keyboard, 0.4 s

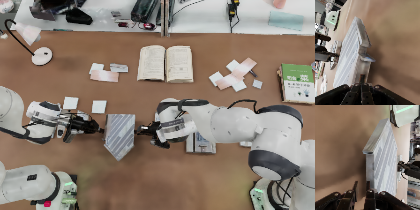R -119 1068 280, -81 58 2, -58 -81 1, 19. L -307 1060 287, 82 55 -17, -57 79 -22, 0. Camera 1129, -1 93 38, 100 1 0

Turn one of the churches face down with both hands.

R> a3 f28 q1 l13 L> a4 f29 s1 e3 j13
